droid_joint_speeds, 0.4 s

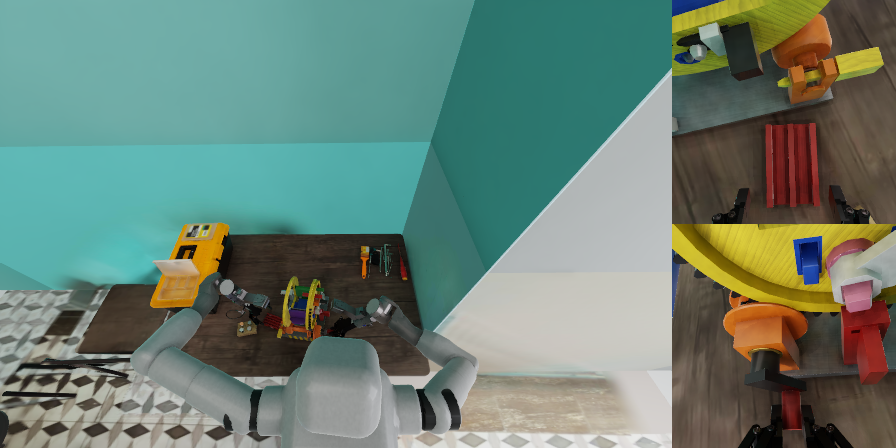R joints 34 41 -61 -105 33 42 41, 299 29 36, -10 73 -68, 95 -12 -28, 15. L joints -99 67 129 -79 -32 -24 -67, 365 330 55, -16 -48 -86, -94 33 -1, 66. Camera -48 -1 1192, 64 1 -77, 0 -100 -1

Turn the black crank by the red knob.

[0.11, 0.00, 0.05, -0.02, 0.06, 0.11, 0.07, 1.00, 0.00, 0.00, 0.00, 0.00, 0.00, 0.00, 0.00, 0.05]
